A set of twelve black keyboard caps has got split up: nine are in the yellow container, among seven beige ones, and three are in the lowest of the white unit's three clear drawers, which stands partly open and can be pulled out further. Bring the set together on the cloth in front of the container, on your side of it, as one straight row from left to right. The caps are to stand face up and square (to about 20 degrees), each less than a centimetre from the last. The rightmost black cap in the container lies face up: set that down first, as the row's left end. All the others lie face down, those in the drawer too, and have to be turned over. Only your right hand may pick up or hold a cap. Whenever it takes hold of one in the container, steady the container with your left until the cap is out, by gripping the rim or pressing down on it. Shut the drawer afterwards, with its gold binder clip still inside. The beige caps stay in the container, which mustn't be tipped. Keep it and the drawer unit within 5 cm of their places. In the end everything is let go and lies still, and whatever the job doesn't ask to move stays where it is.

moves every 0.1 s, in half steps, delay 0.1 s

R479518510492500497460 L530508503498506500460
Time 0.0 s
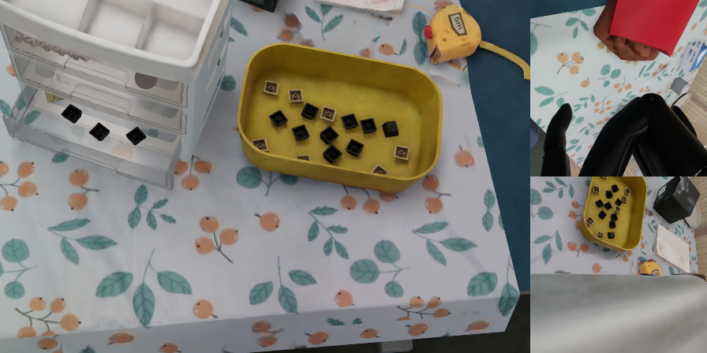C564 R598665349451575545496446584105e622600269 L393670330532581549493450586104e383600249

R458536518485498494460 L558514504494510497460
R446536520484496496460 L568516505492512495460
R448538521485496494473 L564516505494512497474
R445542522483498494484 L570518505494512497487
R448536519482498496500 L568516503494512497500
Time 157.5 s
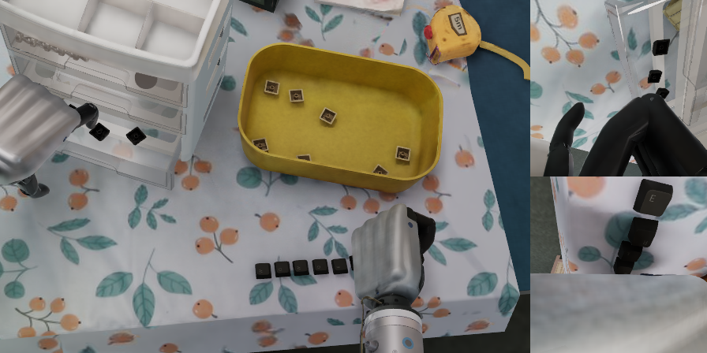C564 R569712328553582520465500594016e589647276 L466697347535593507552474581079e401615286

R498506500508504481500e462524478
R502504500503502488521
R502502500500502496521
R500500502500500500511
R500502500500500500505
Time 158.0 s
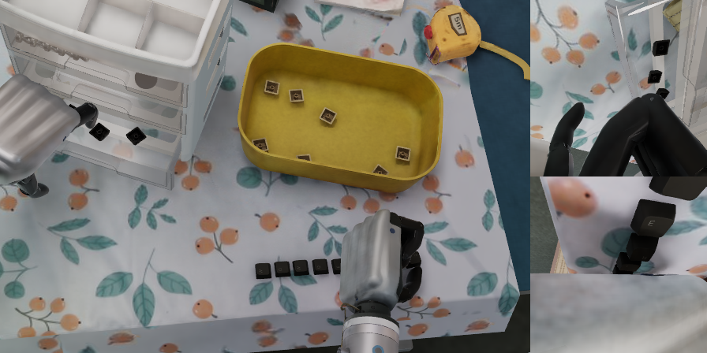C564 R568713328563574522468500595023e581651273 L466697347535593507552474581079e401615286

hold
hold
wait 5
L504514504500498500500
L507528509
L508534505
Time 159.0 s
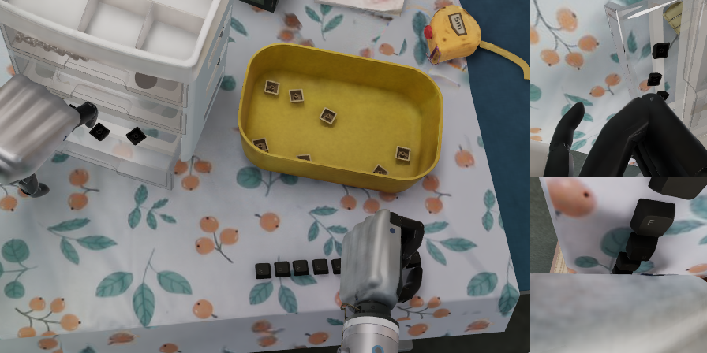C564 R568713328564574522468500595024e581651273 L466699348535594507552474582079e401616286

L506532501
L503522492
L499512486
L498502482
L496500477
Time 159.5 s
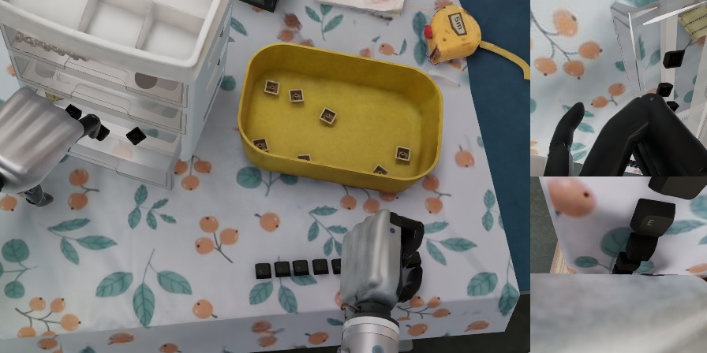C564 R568713328564574522468500595024e581651273 L466704347535594507551475582079e403621285

L498500484
L495500487
L495500485
L496500483
L496500483
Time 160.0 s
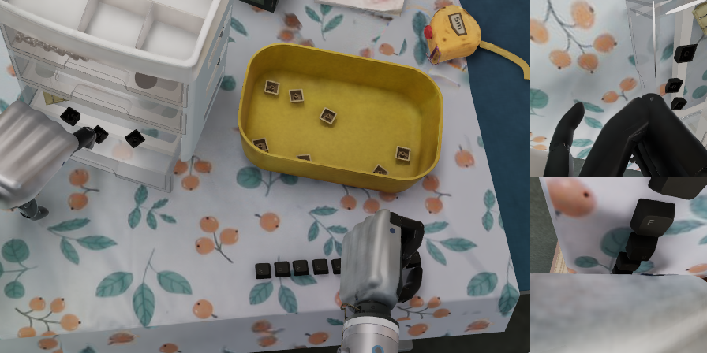C564 R568713328564574522468500595024e581651273 L465704343535593507551474582079e402621283

L495500485
L497500490
L499500494
hold
hold
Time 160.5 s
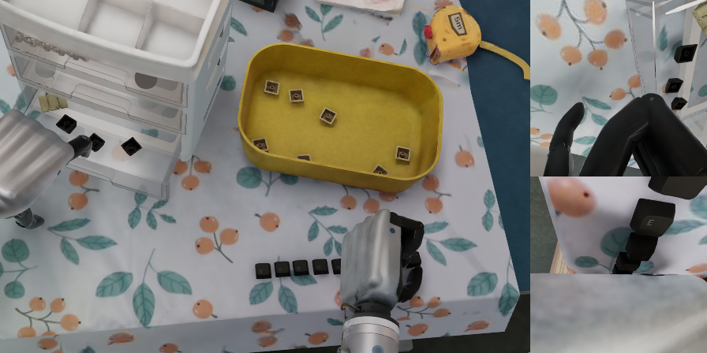C564 R568713328564574522468500595024e581651273 L464704341535593507551475582079e401621282

hold
L497500488
L494500479
L490502461
L485502448
L484502442
L484500442
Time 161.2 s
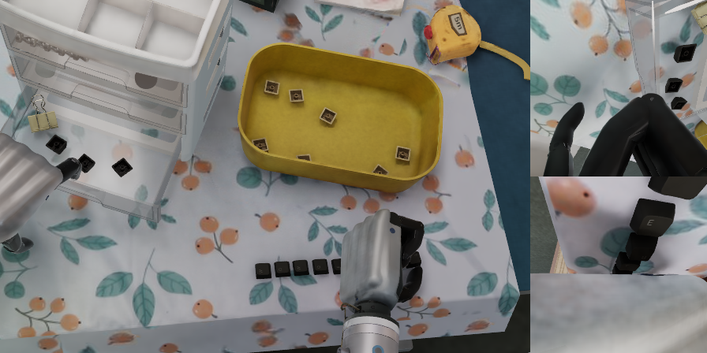C564 R568713328564574522468500595024e581651273 L462704333535593508551474582079e398622278

L487500454
L491500467
L497492488
L502484502
L501470506
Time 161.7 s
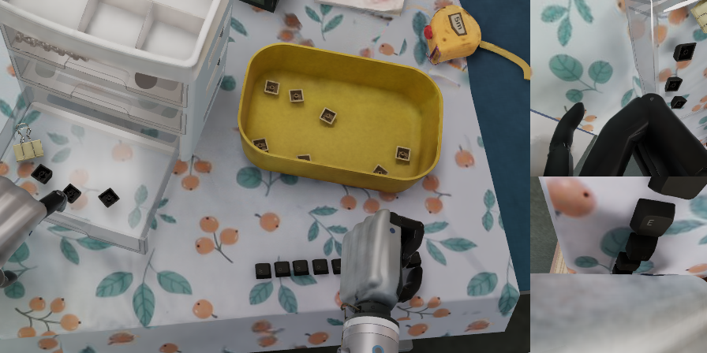C564 R568713328564574522468500595024e581651273 L460703324535594507552475582079e395621273

L500460504
L492470479
L486486460
L489498467
L494512479500498498460
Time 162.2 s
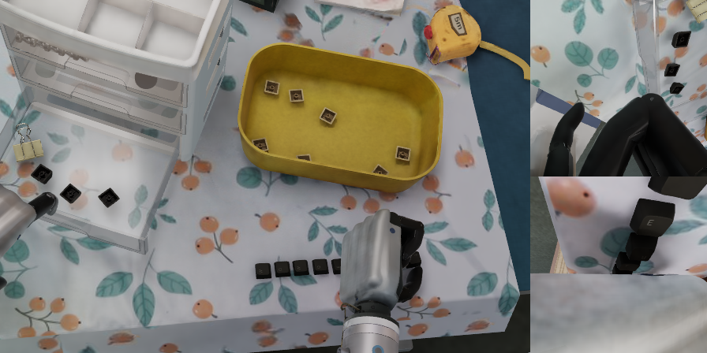C564 R568713328564574522468500595024e581651273 L458697320535594507552475582079e392617271

L498522484502498498460
L498528482500500500460
L501514490500502500463
L501512492500500500475
L501512492
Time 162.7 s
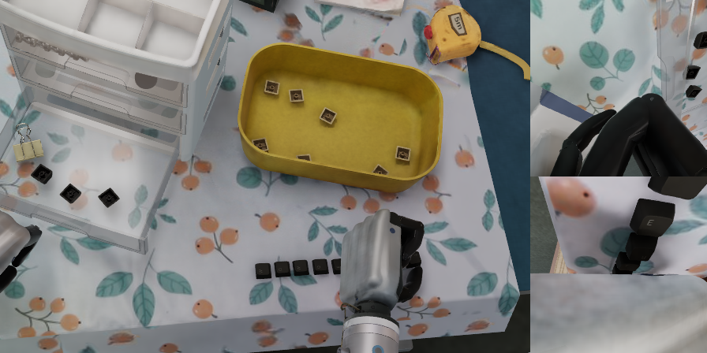C564 R568713328564574522468500595024e581651273 L457702317535594508551474582001e393620268

L499514490
L499512492
L501512492
L501512492
L501510492
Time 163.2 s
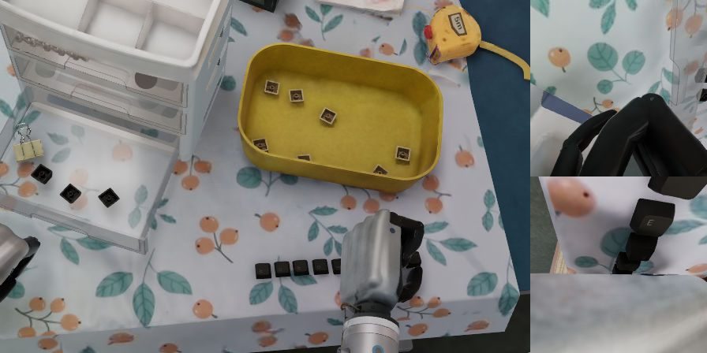C564 R568713328564574522468500595024e581651273 L456705315535594508551474582000e394622267

L502506496
hold
hold
hold
R487486505497494506500
R475472507495490512500
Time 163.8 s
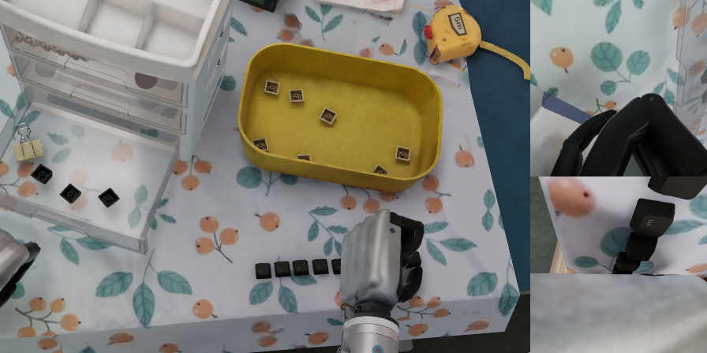C564 R568713328563575522467500594024e582651273 L456706314535593508551474582000e394624266

R452468519492482517508
R437472526490476523508
R458480520494484515506
R460484522496486516505
R443486526492480519500
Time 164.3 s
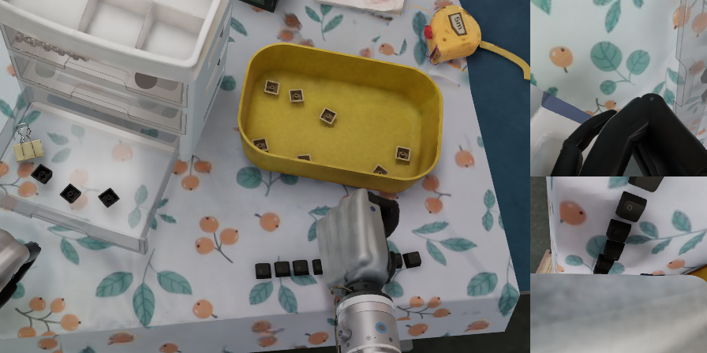C564 R558709331549584523455502589028e588645280 L456706314535593508551474582000e394624266

R451484525494484515500
R451484523495486514500
R441486524492482517500
R441484524494484517500
R444484520494486515500
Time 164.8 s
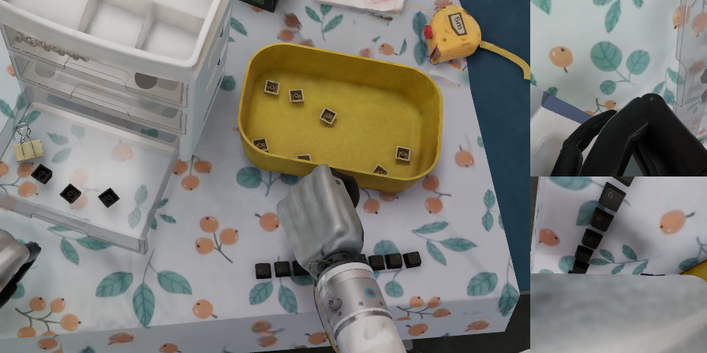C564 R543707336531593521441501581029e591639289 L456706314535593508551474582000e394624266

R434484519492486517500
R430480519492486517500
R430478515492488515500
R428476513493488513500
R427474510492490515500
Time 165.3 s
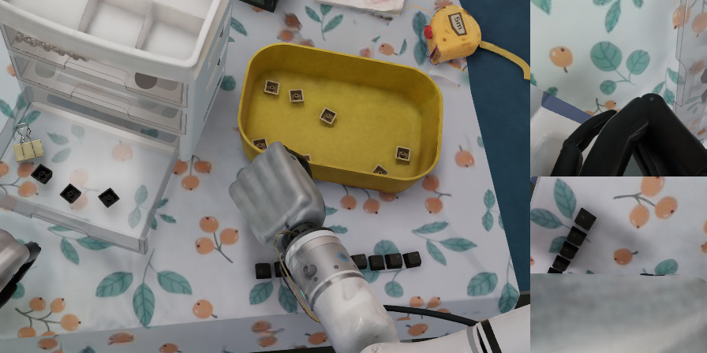C564 R527705339515598514433500574029e590634295 L456706314535593508551474582000e394624266

R427474506492492515500
R427474502493494513500
R426472500493494513500
R424472500493496513500
R426472500493498511500
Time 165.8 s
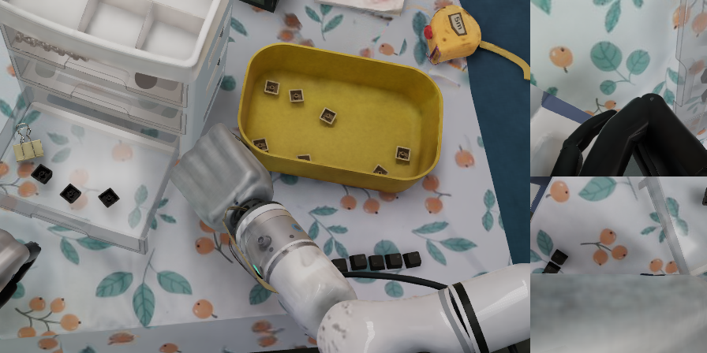C564 R511701338504600506429498570029e584633301 L456706314535593508551474582000e394624266

R426472500493498511500
R427480504491500513500
R431490509489502513500
R438494512489502511500e455488523
R455492511493502509500e463484524
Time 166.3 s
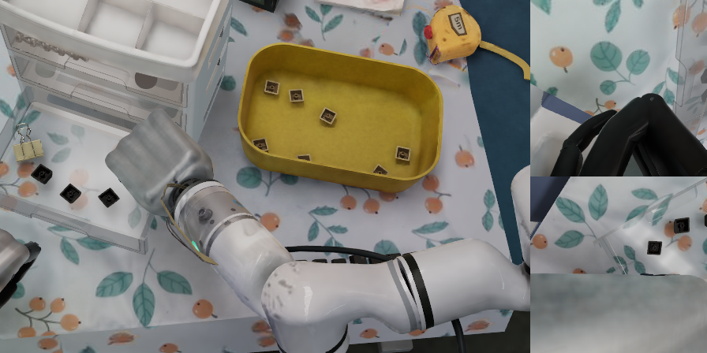C564 R491698337492599493429499570029e574634304 L456706314535593508551474582000e394624266

R469502513497502506500
R479514512496502504500
R481516508496502504500
R485510508498502504500
R487506507498502504500e485490510
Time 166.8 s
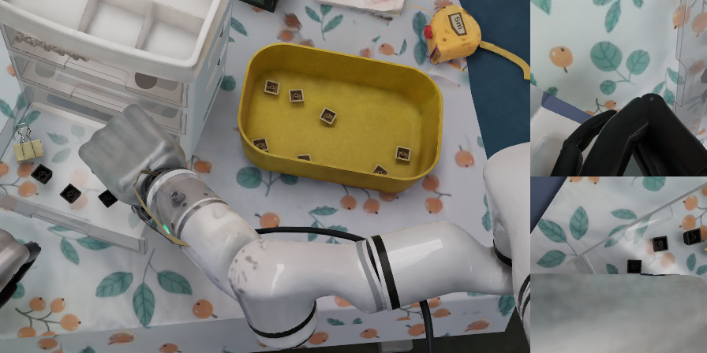C564 R484701339486598487430500572029e568633307 L456706314535593508551474582000e394624266

R487504507e484486514
R491506509502498500500
R493508507500500502500
R491508507498500502500
R493502505e489492507
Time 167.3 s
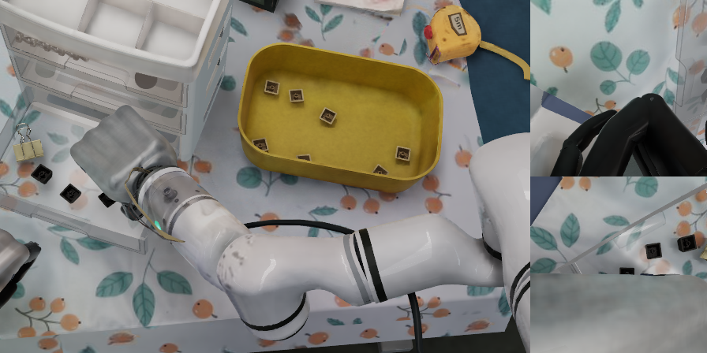C564 R481703339483597484431500572029e566632308 L456706314535593508551474582000e394624266

R497496508e491492507
R501496506
R503498506
R503496506
R501496506
R502498504
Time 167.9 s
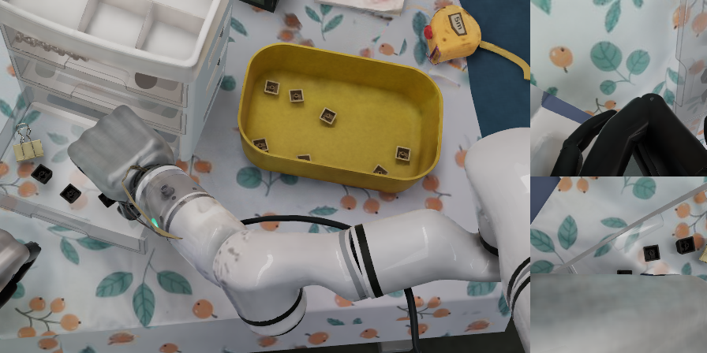C564 R480703339482597483431500572029e565631309 L456706314535593508551474582000e394624266

hold
hold
hold
R494508501498502502500
R490516501498502504500
R490518501496502504500
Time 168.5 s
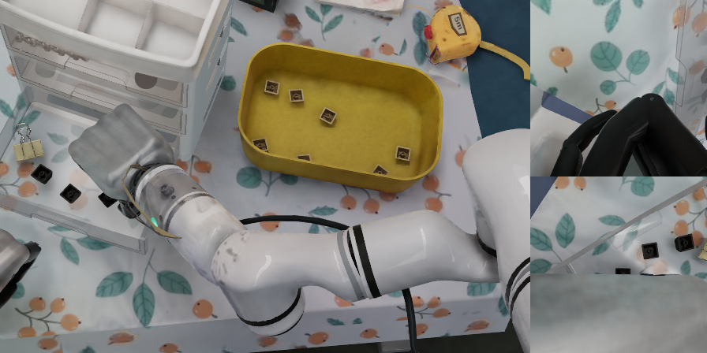C564 R480704340482597483431500573029e565631308 L456706314535593508551474582000e394624266

R494516501e489494505
R496512504496502504500e489490509
R498512502
R502514502
R500512500
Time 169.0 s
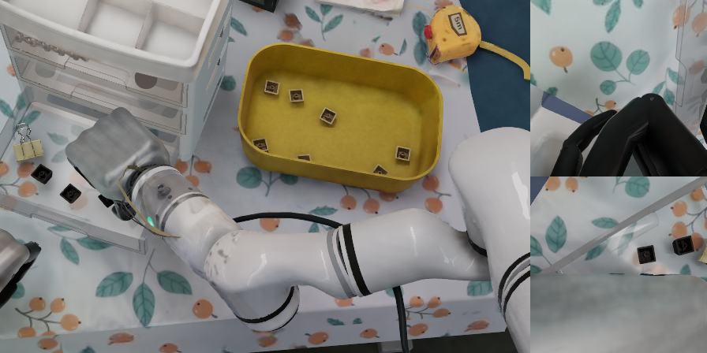C564 R478707341480596481432500573029e562631309 L456706314535593508551474582000e394624266

R500510498500500500495
R502508498500500500495e491490507
R500506498498500500495e491488509
R502502502500498498495
R502502500500500500495
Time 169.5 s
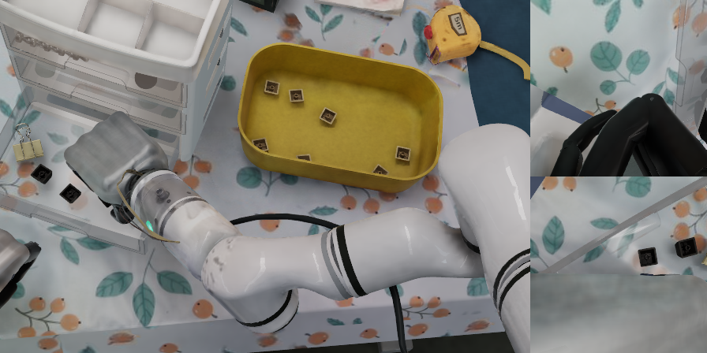C564 R478709340480596481432500573028e561631309 L456706314535593508551474582000e394624266

R502502500500500500495
R504502500500502500495
R502500500500502500495
R500500500500500500495
R498500500500500500495
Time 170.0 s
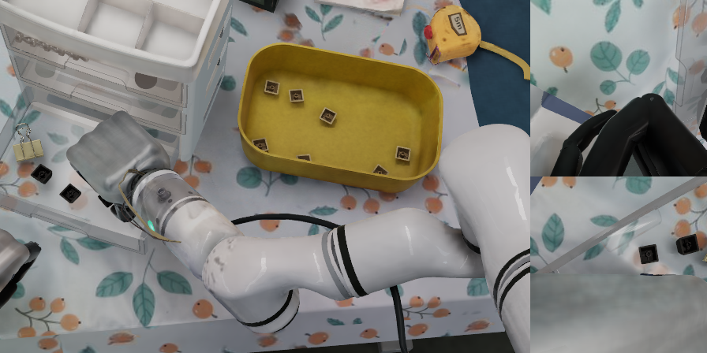C564 R478709341480596482432500573016e561631309 L456706314535593508551474582000e394624266

R498500500500500500495
R500500500500500500495
R500498500500500500495
R500500500500500500495
R510478497502498496507
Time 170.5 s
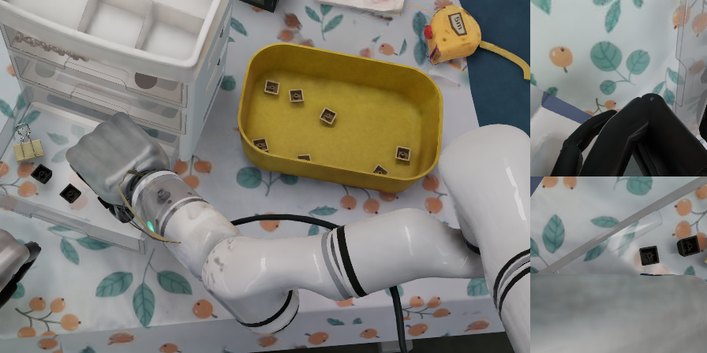C564 R478709340480596481432500573014e562630309 L456706314535593508551474582000e394624266

R521456494507498493500
R545436489513496487500
R566432481518492482500
R576454484516494482500e526458519
R574478486512496483500e525470513
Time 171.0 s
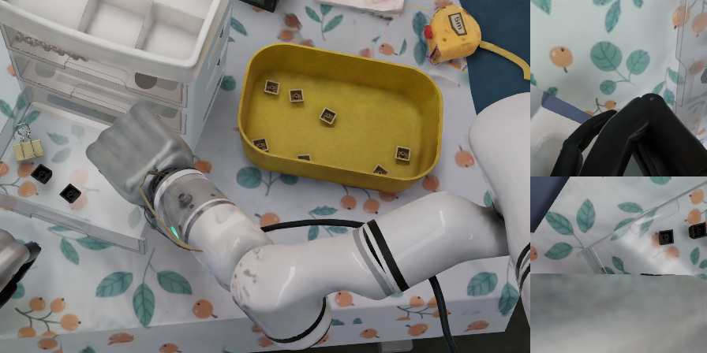C564 R489697338491599491429500571014e566624313 L457706314535593508551474582000e394624266

R573488492512496483500
R571494495510498485500
R576502502510500485500
R574506504509500487500
R576510506507500487500
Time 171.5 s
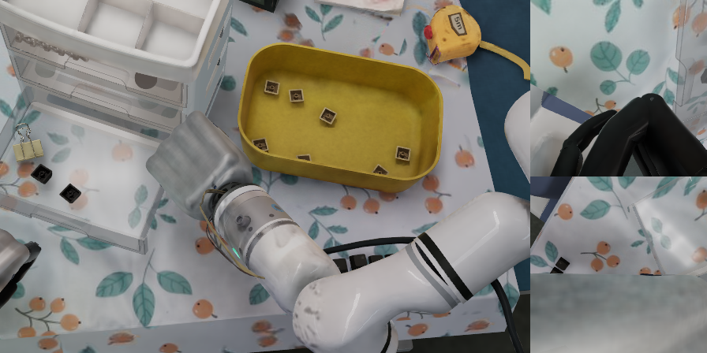C564 R507695337504600501428503569014e573619314 L457706314535593508551474582000e394624266

R576512506508502485500
R576512508508504485500
R574514506507504487500
R576516506510506485500
R576518504510506483500
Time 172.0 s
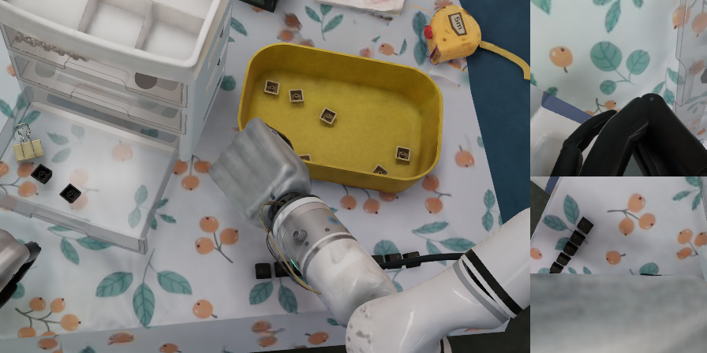C564 R525698339516598508430506571014e580619312 L457706314535593508551474582000e394624266

R574518502512508483500
R575518498512510483500
R573518496512510483500
R571518495512510481500
R573518492514512479500
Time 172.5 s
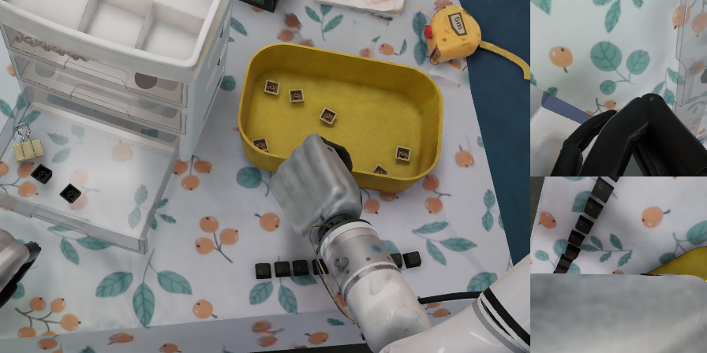C564 R541701340530594516436507576014e584623308 L457706314535593508551474582000e394624266

R563516491512512483500
R564516489514514481500
R567516491516516478500
R551516489512512483500
R553514491514514483500
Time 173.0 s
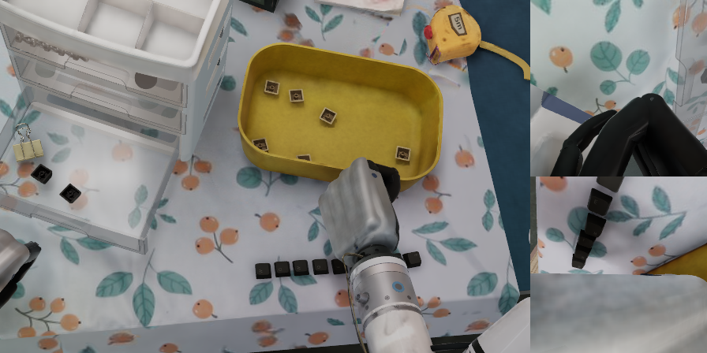C564 R559705338549584523448508585014e583634300 L457706314535593508551474582000e394624266

R565514493516516478500
R547512493512512483500
R543510496512512485500
R546510499514514483500e498532458
R547510497512514483500e501528456
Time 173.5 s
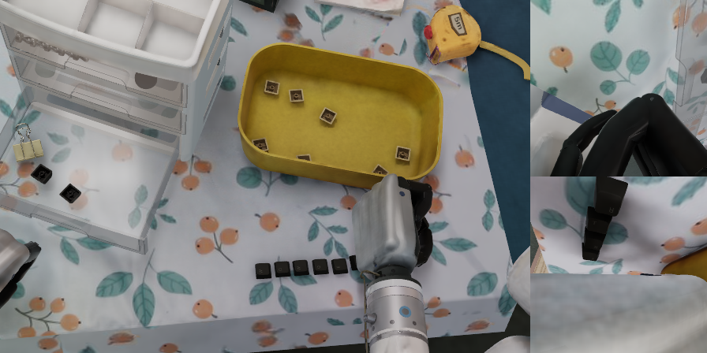C564 R570708337562574526457504590014e581641293 L457706314535593508551474582000e394624266

R538510500509512489500
R530508501509510489500
R526506501507508491500
R516506500505506494500
R512508501
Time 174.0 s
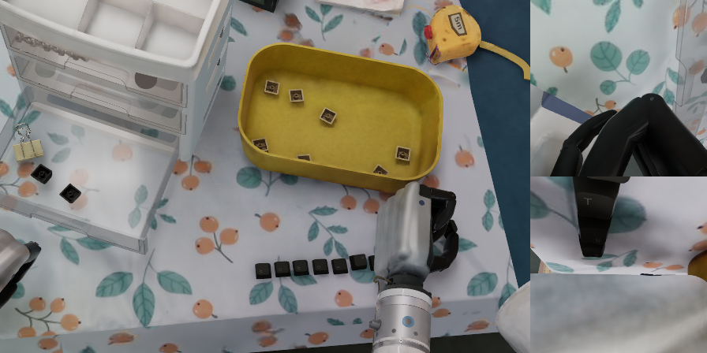C564 R580710337573563525467500594014e580647285 L457706314535593508551474582000e394624266

R506514499500502498500e500510478
R506512499e502510478
R504512498
R502510500
R500508498500500500523
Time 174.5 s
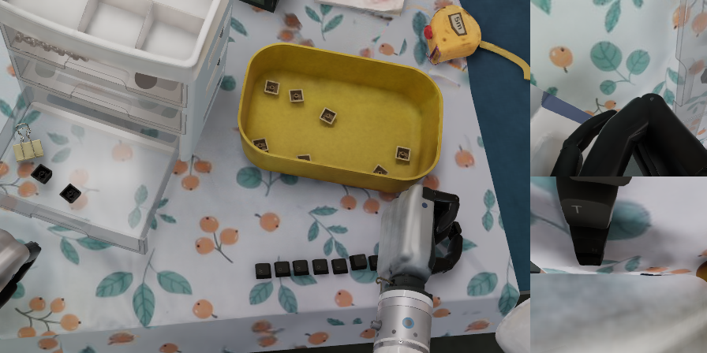C564 R582712337575562525468500595014e580649282 L457706314535593508551474582000e394624266

R500504498500500500523
R500502498500500500512
R498502498500500500505
hold
hold
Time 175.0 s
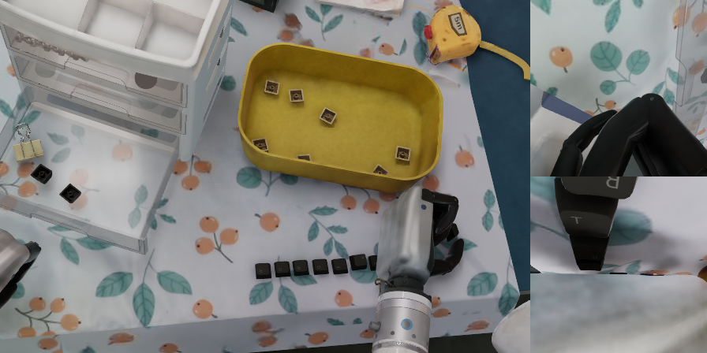C564 R582712337575562525469500595024e580649282 L457706314535593508551474582000e394624266

R500500500494500515500
R500500500491500531500
R502498502490500535500
R500498502488498535500
R498498502488498535500
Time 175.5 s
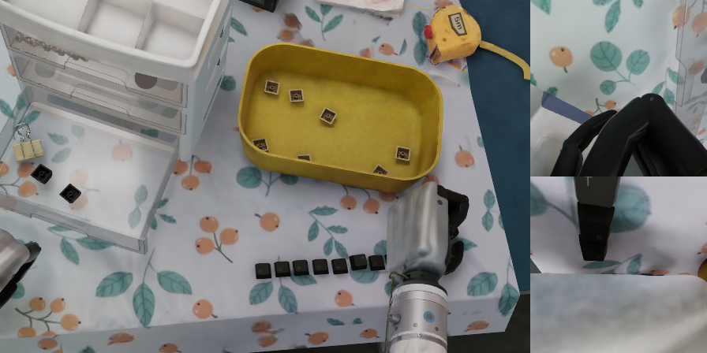C564 R582713336563575521469499595024e586644285 L457706314535593508551474582000e394624266

R500498502488498535500
R500498502488498535500
R502498502488498535500
R500498500488498535500e548448501
R502498500489498533500
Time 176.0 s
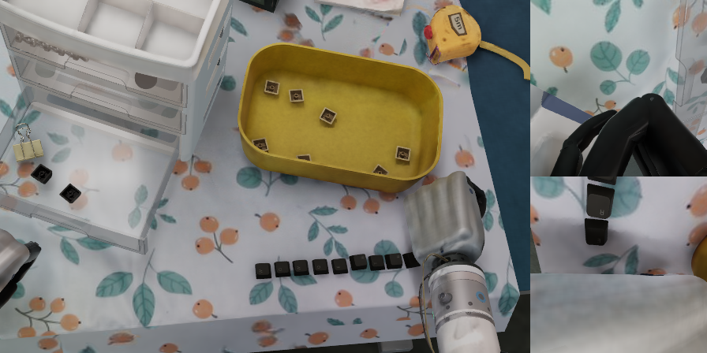C564 R581713337531594512467498595024e600631289 L457706314535593508551474582000e394624266

R504498500489500533500
R504496502489498533500
R506498501489498533500
R508500499489498533500
R508500499489498531500
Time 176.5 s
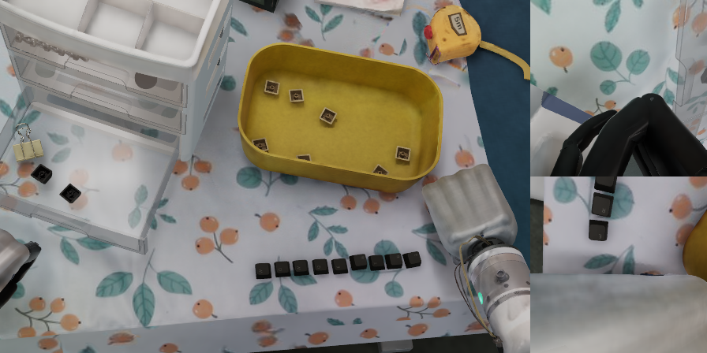C564 R580713337497600502468497595024e609618289 L457706314535593508551474582000e394624266

R510500501489498529500
R510500501489498531500
R512502501489498531500
R514502501494498515500
R514502501
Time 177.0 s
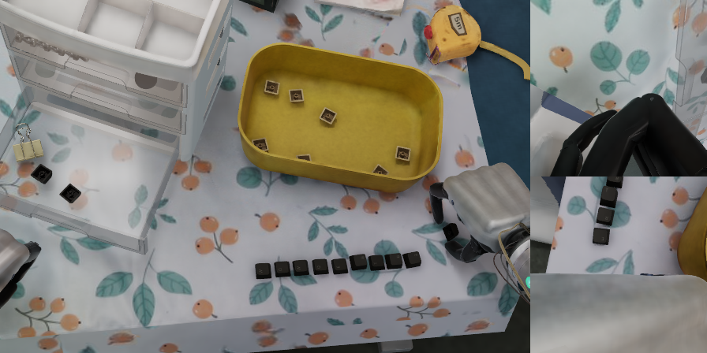C564 R580713336467594492468496595024e612611288 L457706314535593508551474582000e394624266

hold
hold
hold
R500500500497500514500
R500500500491500529500
R510504501491500531500
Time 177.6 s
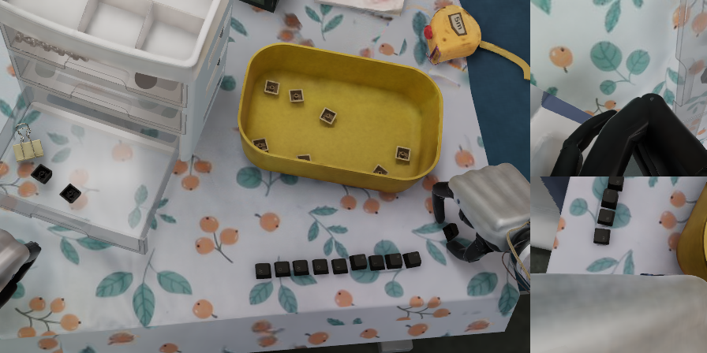C564 R579712336458590490468496595024e612611288 L457706314535593508551474582000e394624266

R512504503491500529500
R508504503491498529500
R508502503493498531500
R508502503493498529500
R506504501493498527500
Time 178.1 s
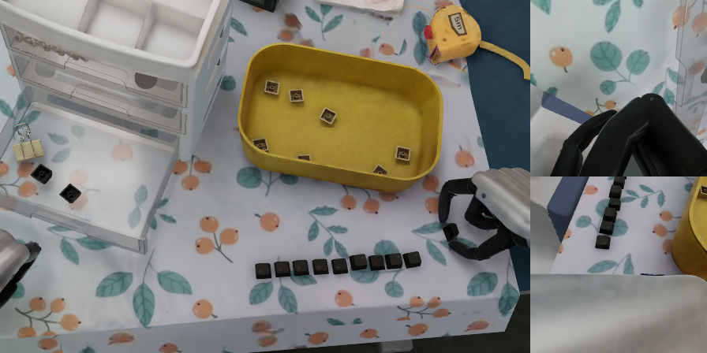C564 R580713336432571482470495595024e611617287 L457706314535593508551474582000e394624266

R504502502496498516495
R504504500500498504495
R500498502502498502495
R498500500502500500495
R498500500500500500495
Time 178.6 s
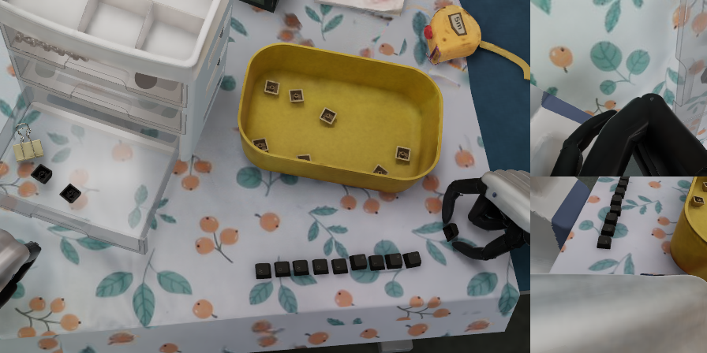C564 R581713336425563480470495595023e608623285 L457706314535593508551474582000e394624266

R498500500500500502495
R502498502500500500495
R498500502500500500495
R498500500500500500495
R500500502500500500495
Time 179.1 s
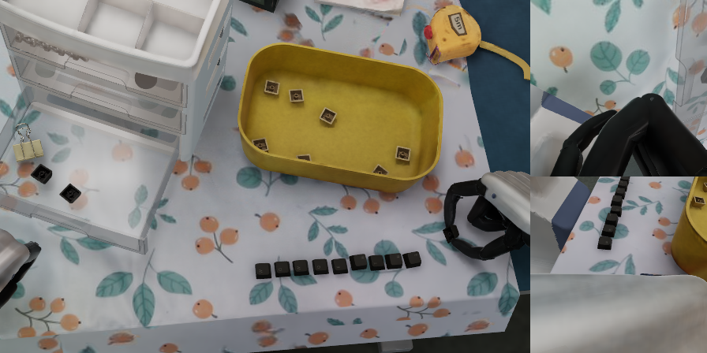C564 R581713336425563480470495595014e609623285 L457706314535593508551474582000e394624266

R500500502500500500495
R500496500503500486495
R498492500507502475507
R494488495503506470500
R489488491504506466500
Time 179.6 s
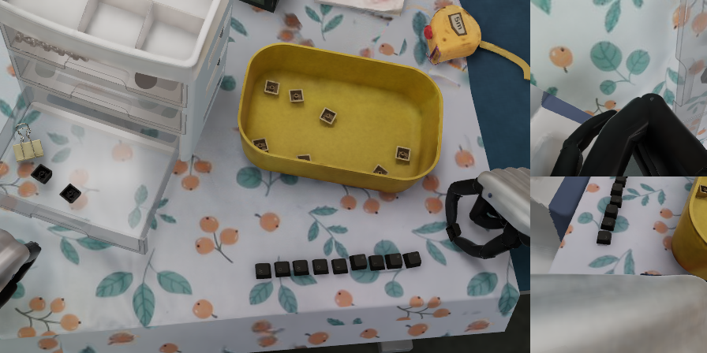C564 R582713337435574483470495595014e611617286 L457706314535593508551474582000e394624266

R481488486506506466500
R478490484505506468500
R476492481505506468500
R476494479505506468500
R474496479507506469500
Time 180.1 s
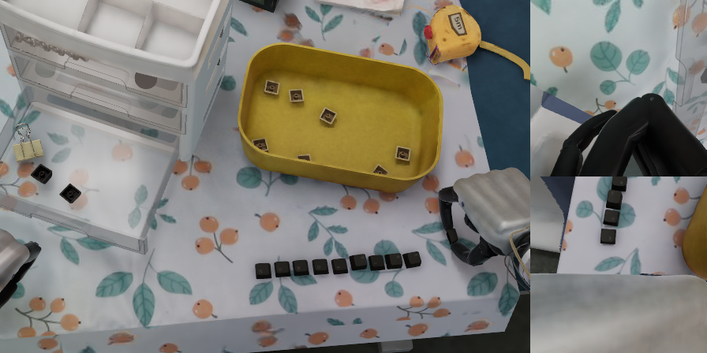C564 R580711334463592490471499596014e614608287 L457706314535593508551474582000e394624266

R474498481507506469500
R478500484508508467500
R479500488508506467500
R481500490509506467500
R483500492509506467500
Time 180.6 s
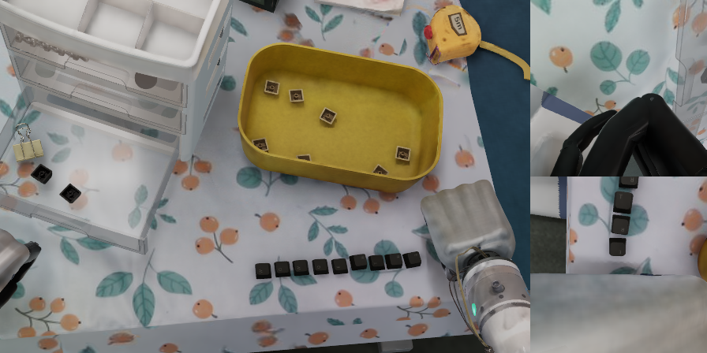C564 R577711330500600499475501597014e608621287 L457706314535593508551474582000e394624266

R485502492509506467500
R488504495510506465500
R492504497510506463500
R492504497510506463500
R494504499510504463500
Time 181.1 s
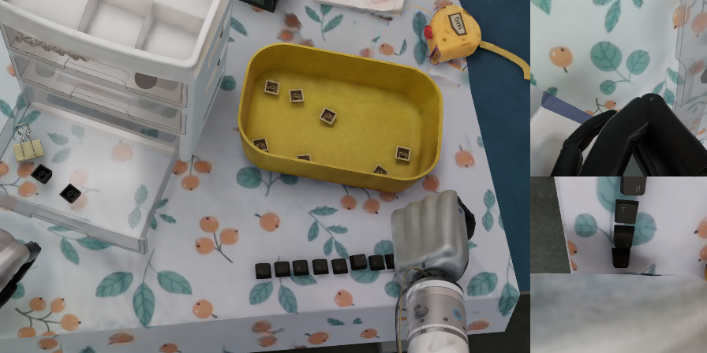C564 R575712329534594506480501598014e595638285 L457706314535593508551474582000e394624266

R494504499510504463500
R496504500507504471500
R498506500506504479500
R502504502503502488523e484516480
R500500502500500496523e499506486
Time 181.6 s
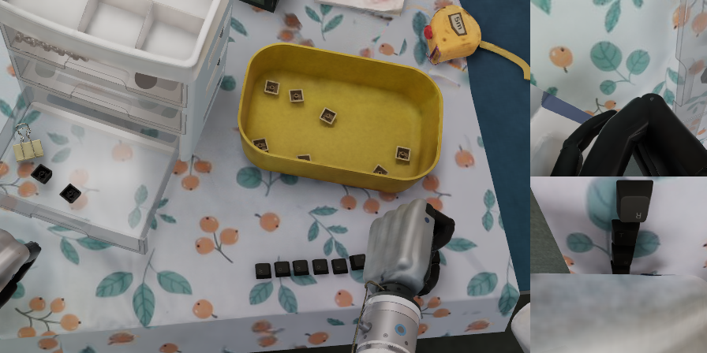C564 R574713328557581510482500598015e582648282 L457706314535593508551474582000e394624266

R502500498500502500512
R502500498500502500505
hold
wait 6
R490488503497494506500
R479476508495488510500
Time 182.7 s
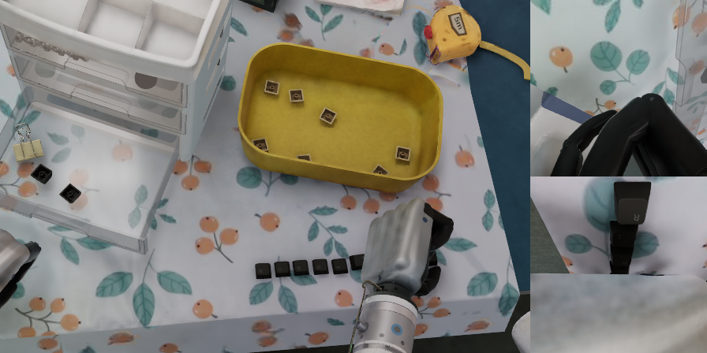C564 R574713328557581510483501598024e582648281 L457706314535593508551474582000e394624266

R462474516494480517500
R450482519492474523500
R442488520487472525500
R440490520487472525500
R434488517487474525500e529456531
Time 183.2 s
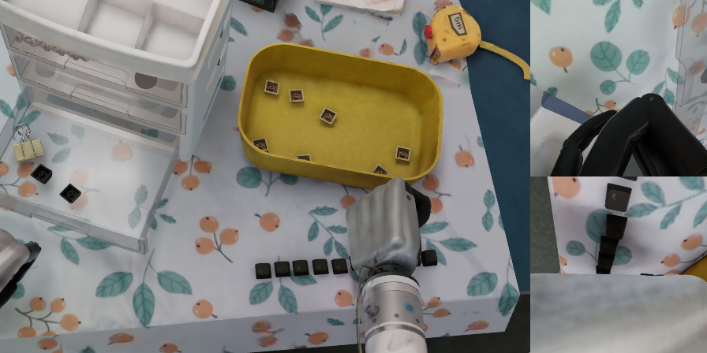C564 R563709332540591512464503593024e590640288 L457706314535593508551474582000e394624266

R430486517488474523500
R451490511492484517500
R451488509493486513500
R439486506490484515500
R431482509490482517500
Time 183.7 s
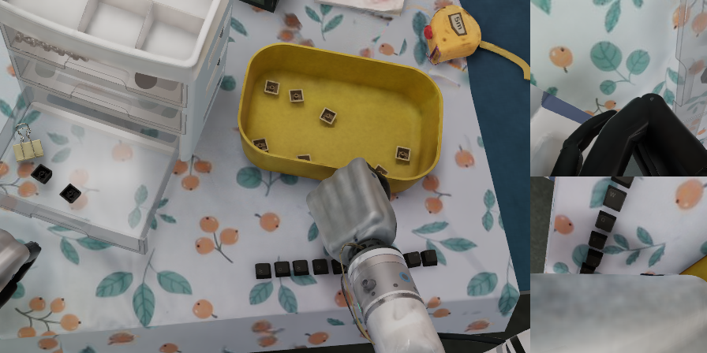C564 R551707335525596509450505587024e594632294 L457706314535593508551474582000e394624266

R435484503490486515500
R429484503490486515500
R426482500490486517500
R428482500490488515500
R428482499491488513500
